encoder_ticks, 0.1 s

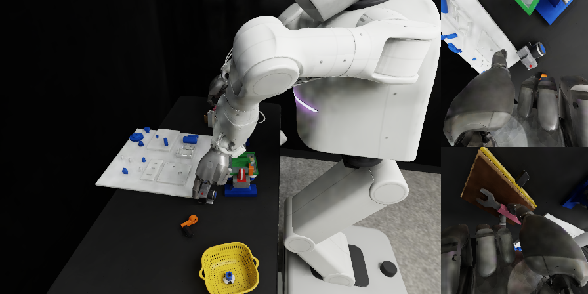R joints 95 -56 -32 81 -90 7 -24, 487 -335 74, -7 -10 -99, -97 25 4, 12, tips -41 -84 194, -40 -102 194, -24 -78 97, -5 -82 91, 16 -87 80. L joints 106 -27 -55 96 15 -56 -34, 417 217 89, 12 -30 -95, 5 95 -30, 85, tips -58 48 199, -57 148 199, -25 77 99, -5 79 94, 14 83 85. Camera 247 833 733, 15 -78 -61, -98 -19 0
3132,1413,1680,2972,1020,2125,1773,12,-41,-84,194,-40,-102,194,-24,-78,97,-5,-82,91,16,-87,80,3253,1737,1422,3139,2222,1415,1664,85,-58,48,199,-57,148,199,-25,77,99,-5,79,94,14,83,85

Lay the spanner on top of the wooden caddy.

3119,1431,1669,2969,997,2111,1729,0,-42,-84,194,-40,-102,194,-24,-78,97,-5,-82,92,16,-87,80,3250,1732,1429,3139,2206,1416,1653,87,-58,48,199,-57,147,199,-25,77,99,-5,79,94,14,83,84
